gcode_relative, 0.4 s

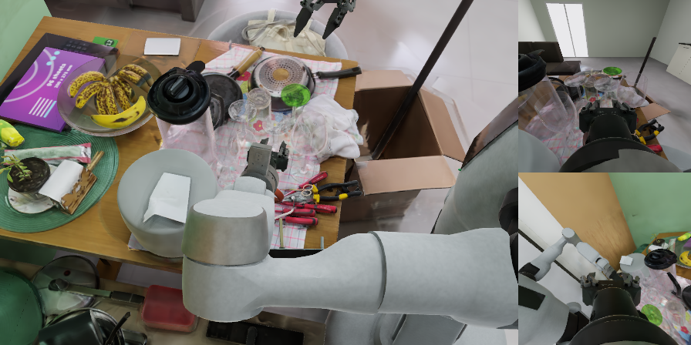R 444 -100 450, 2 91 -41, 83 -24 -50, 80. L 475 -41 148, 26 -82 -50, -95 -30 -1, 36. Camera 178 520 1040, 27 -44 -85, -86 -52 0

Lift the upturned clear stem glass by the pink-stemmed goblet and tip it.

T1 G91 G1 X0.0 Y0.0 Z0.0 A0.0 B0.0 C0.0 S78.8
T2 G91 G1 X2.0 Y-6.3 Z-3.8 A0.0 B0.0 C0.0 S35.7
